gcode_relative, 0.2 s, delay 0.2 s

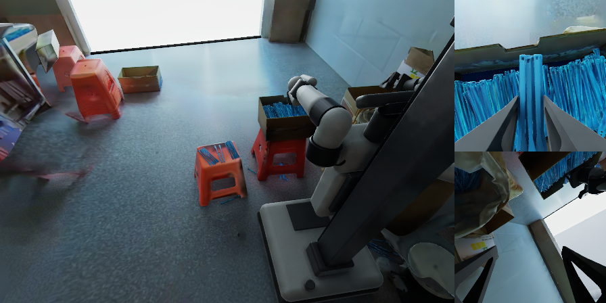R 283 -261 803, 77 3 -64, 33 84 43, 90. L 599 -7 531, 52 -12 -84, -14 -99 5, 33. Camera -487 498 1375, 67 -8 -74, -12 -99 0

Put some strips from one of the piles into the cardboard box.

T1 G91 G1 X0.0 Y0.0 Z0.0 A0.0 B0.0 C0.0 S89.4
T2 G91 G1 X-0.8 Y-0.2 Z-10.7 A0.0 B0.0 C0.0 S31.2
